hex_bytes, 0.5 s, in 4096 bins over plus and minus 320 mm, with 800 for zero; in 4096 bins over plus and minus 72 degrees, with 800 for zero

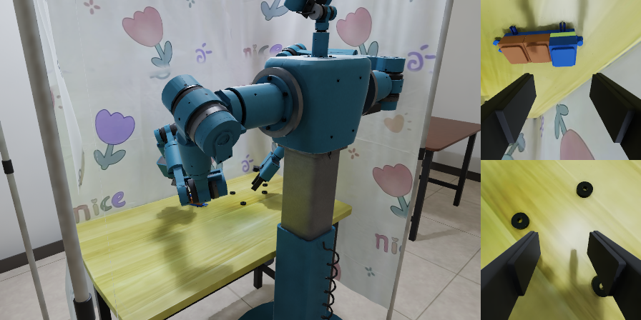R 65 627 1390, -56 83 3, 6 0 100, 44. L -234 601 1331, 21 87 45, -91 0 42, 49. Camera 689, 0 34 94, 100 0 0

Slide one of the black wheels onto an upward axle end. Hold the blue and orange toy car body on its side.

7AB85E7FA77C80C8AE680800800800800800800555
